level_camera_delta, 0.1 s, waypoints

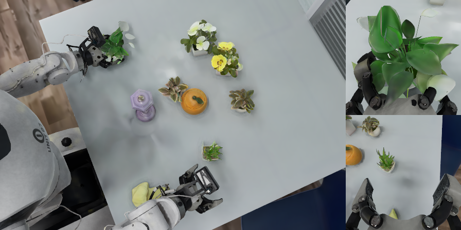R 110 998 37, 69 57 44, 53 2 -85, 120. L -217 1151 546, 80 37 46, 50 0 -86, 87. Camera 1191, 0 97 24, 100 0 0

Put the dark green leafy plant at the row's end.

L498510501500498501460
